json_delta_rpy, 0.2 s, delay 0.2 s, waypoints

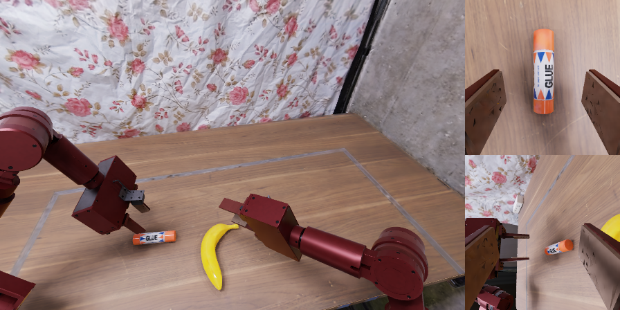R 555 -1 155, 57 76 -32, 5 -42 -91, 52. L 574 216 103, 4 -36 -93, -99 -10 0, 48. Base. Camera 271 -1 553, 77 0 -64, 0 -100 0

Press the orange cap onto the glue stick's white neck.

{"done": true}
